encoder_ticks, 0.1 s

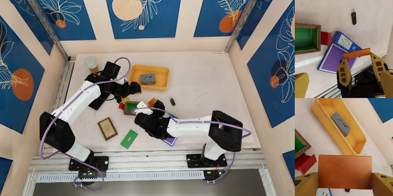R joints 70 89 47 -5 60 -6, 259 -37 143, 93 0 -38, 29 -65 70, 59. L joints -27 88 78 -51 32 -40, 289 61 202, 11 -66 -74, 5 -74 67, 84. Camera -172 -12 961, 51 0 -86, -2 -100 -2
2843,3066,2583,1992,2735,1978,59,1744,3053,2932,1471,2417,1593,84

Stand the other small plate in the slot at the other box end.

2849,3064,2566,2052,2772,1991,49,1715,3154,3001,1476,2519,1463,85
